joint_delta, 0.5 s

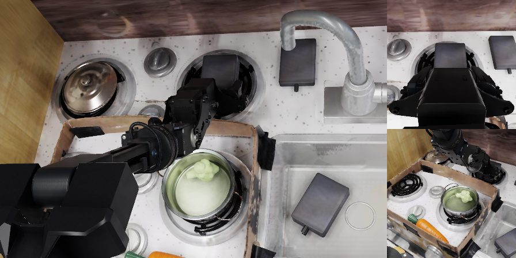R joints -1 18 39 -1 -14 3, 373 -7 47, 72 -3 -69, -4 -100 0, 52. Camera 9 -191 705, 41 28 -87, 9 -96 -26

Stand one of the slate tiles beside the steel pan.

R500501497500499500485
